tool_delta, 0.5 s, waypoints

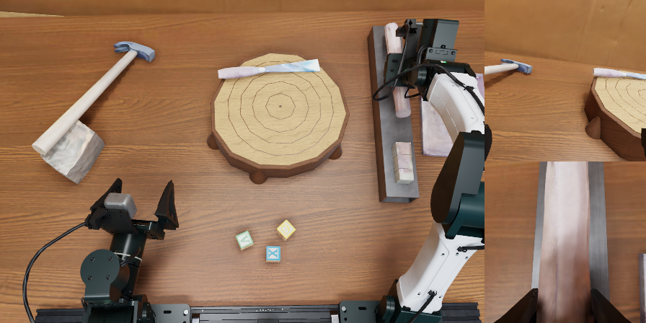R 346 805 509, 1 80 60, 100 0 -3, 30. L -187 721 204, 13 11 99, 98 -19 -11, 98. Camera 900, -1 94 33, 100 1 0

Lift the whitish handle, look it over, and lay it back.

R572501426499511499488 L500500500500500500500
